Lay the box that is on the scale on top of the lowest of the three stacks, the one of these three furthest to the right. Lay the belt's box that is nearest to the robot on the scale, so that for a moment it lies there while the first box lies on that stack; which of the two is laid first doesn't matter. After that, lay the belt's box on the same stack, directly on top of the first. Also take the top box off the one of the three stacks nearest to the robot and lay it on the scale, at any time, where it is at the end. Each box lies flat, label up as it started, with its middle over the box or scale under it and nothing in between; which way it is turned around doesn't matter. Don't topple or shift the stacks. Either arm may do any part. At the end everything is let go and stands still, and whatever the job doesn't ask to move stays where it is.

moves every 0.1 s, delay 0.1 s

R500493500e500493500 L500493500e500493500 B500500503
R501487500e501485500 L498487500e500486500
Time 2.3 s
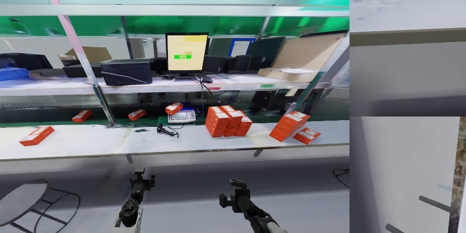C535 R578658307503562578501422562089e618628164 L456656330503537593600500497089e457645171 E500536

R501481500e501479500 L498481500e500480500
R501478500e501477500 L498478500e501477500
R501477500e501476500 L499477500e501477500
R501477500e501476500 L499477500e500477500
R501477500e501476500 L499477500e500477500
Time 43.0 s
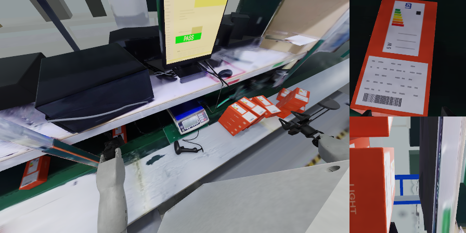C553 R693636353452497587502400497089e662600222 L391671328462562569588500548048e452648191 E471554

R499503494496499498500
R498507495496499498500
R499509495496499498500
R500510496496499498500
R500509496496500499500
R500509496496500499500
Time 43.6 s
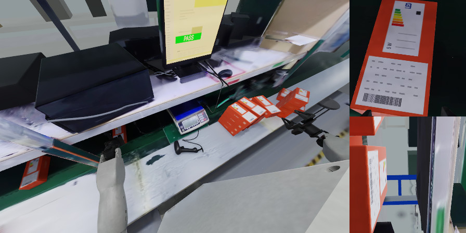C553 R693633352451496587501400497089e663597220 L391671328462562569588500548048e452648191 E471554

R500509496496499498500
R499509496497499498500
R499509496497499498500
R499510497496499498500
R499510497496500498500
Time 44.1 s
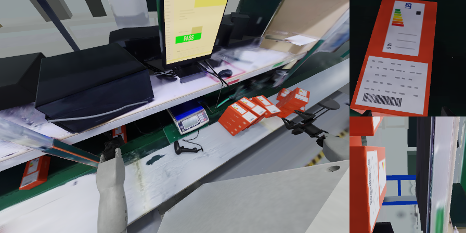C553 R693633352451496587502400496089e663597220 L391671328462562569588500548048e452648191 E471554

R499509497496500498500
R500509496496499499500
R500509496497499499500
R500509497497499498500
R500509497496500498500
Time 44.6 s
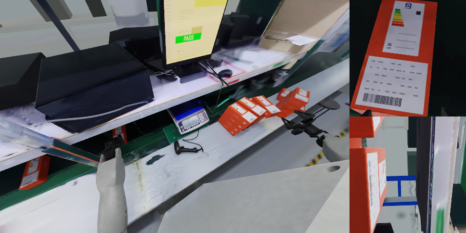C553 R693633352451496587502400496089e663597220 L391671328462562569588500548048e452648191 E471554

R500509497496500498500
R499509497496500498500
R500510496496499498500
R500509496496499498500
R500509496497500498500
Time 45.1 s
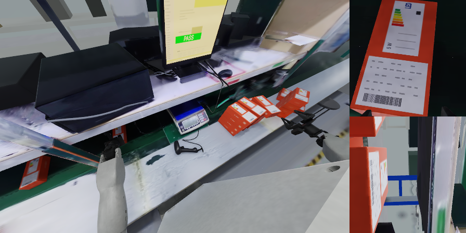C553 R693633352451496587502400497089e663597220 L391671328462562569588500548048e452648191 E471554

R500509496497500498500
R500509496496500498500
R500509496496499498500
R500509496496499498500
R500509496497500499500
R500509496496500498500
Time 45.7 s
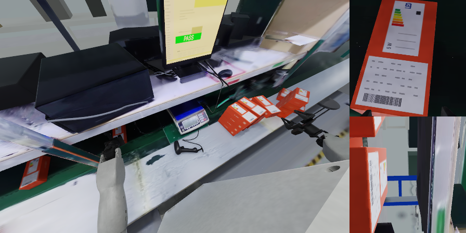C553 R693633352451496587502400497089e663597220 L391671328462562569588500548048e452648191 E471554

R500509496496500498500
R501510500496499498500 L496502504
R502511504497499499500 L493505509499501500500
R503510512497500499500 L486512517498501499500
R502510518497499498500 L480513525498501499500
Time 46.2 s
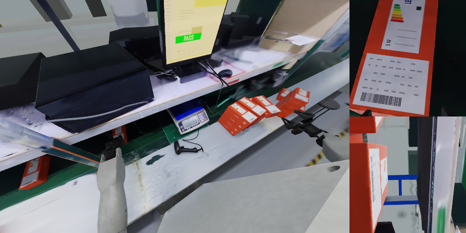C553 R694634353451496587502400497089e663597222 L390674329463563568588500547048e451648192 E471554

R500508515497499498500 L481507522
R500507514497499498500 L482508522499501500500e478490521
R499509513496499498500 L482512524498501499500e477488524
R499510515496499499500 L478520524496501499500
R496508517497499499500 L475516524498501500500
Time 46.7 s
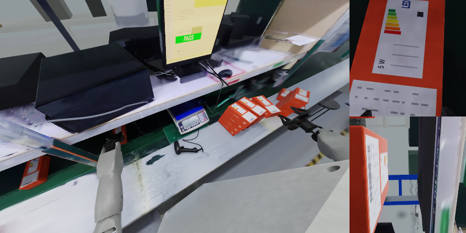C553 R694635361451497587501400497089e664598230 L383683340466567566589500545048e443644203 E471554

R494507518497499498500 L477517524499501500500
R495507511497499498500e496506508 L486511515
R494508511496500498500e495508508 L493514507
R493509514497500498500 L497515507
R494509514497500499500 L500524503
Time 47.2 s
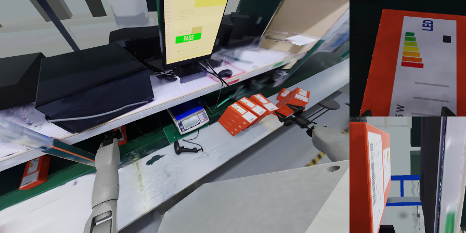C553 R692635369451497587501400498089e664599236 L374689348466566566589501545048e437640213 E471554

R495507511497499499500 L503524500
R499504504497500498500 L508525495497500498500
R503501496497501498500 L512526492496499497500
R508493485497504498500 L520525488495498497500
R512483478497506499500 L527525486495497496500
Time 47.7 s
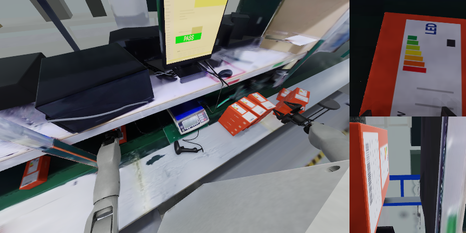C553 R691633373452497588501400497089e663601237 L372690351463563568589502546048e438640216 E471554

R509493479496504499500 L527525486495498496500
R502496479495506498500e492506468 L533526485495498495500
R497488481495508498500e486512462 L538525484496497495500
R496483481498507500500 L538525485496498495500
R486492483498507500500 L541526486496498494500
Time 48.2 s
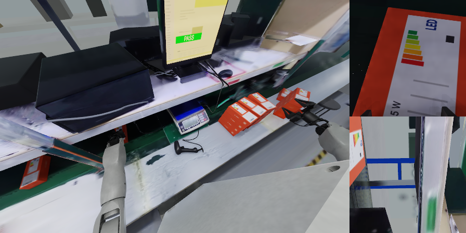C553 R694620366462496593501400497089e661602224 L378690349456562565585504553048e445643214 E471554

R474501486495507498500e475523469 L542526485495497494500
R475499487497504499500e471530477 L538526487495498494500
R474504489498504500460e468534482 L538526488496499494500
R469509492497505500460 L536525487496499494500
R460509492497504500460 L539525486496498494500
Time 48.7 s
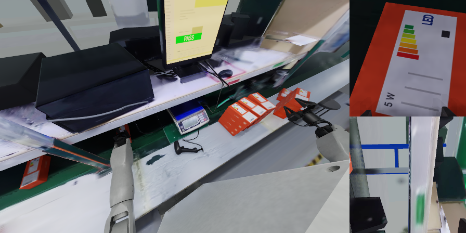C553 R684615362472497596501400497065e651611213 L387690346452562562581503559048e454646212 E471554

R473510494497502499475e473523490 L534526488496499494500
R475510493497502499491e468527493 L533525489496500494500
R470509495498504500500 L535525488495499494500
R461507494498504500500 L538525486495498494500
R472510495497502499500e472518493 L534526488496499494500
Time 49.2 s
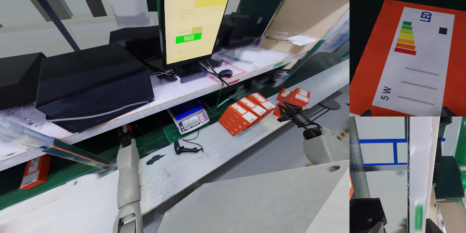C553 R668615361477497597501400497030e638622208 L394690344448562559577503564048e461648211 E471554

R475509494497503499500e468521495 L533526488496500494500
R470508495498504500500 L533525487496499494500
R460509494497504500500 L536525486495499494500
R472510495496502499500 L532526488496500494500e511501491
R475508494497503499500e473512494 L529525489496501494500e507501491
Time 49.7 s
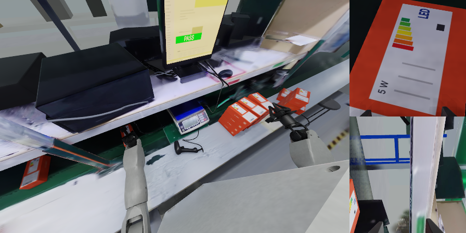C553 R653616359482497598501400497030e626630204 L401690342445562557573502568048e468649210 E471554

R470507495497504499500e469514494 L527524490496501493500
R461508495498504500500 L527523489495500494500
R470511496497501500500 L525523489495500494500
R475508495497503499500 L523518490496502494500
R472506495497504499500 L520513491496502494500e500500491
